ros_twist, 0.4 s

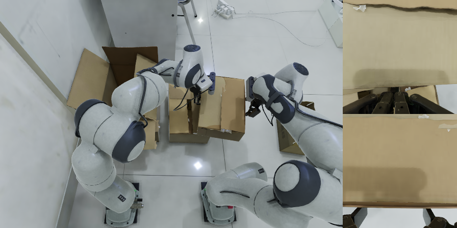R 395 -402 277, 9 24 -97, 98 -18 5, 88. L 433 -157 267, -16 -20 -97, -98 18 13, 1. Camera -116 20 1165, 47 -3 -88, -2 -100 2

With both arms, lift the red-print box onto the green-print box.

right_twist: {linear: {x: 0.065, y: 0.103, z: 0.000}, angular: {x: 0.00, y: 0.00, z: 0.15}}
right_gripper: {position: 0.088}
left_twist: {linear: {x: 0.035, y: 0.104, z: -0.001}, angular: {x: 0.01, y: -0.01, z: 0.16}}
left_gripper: {position: 0.000}
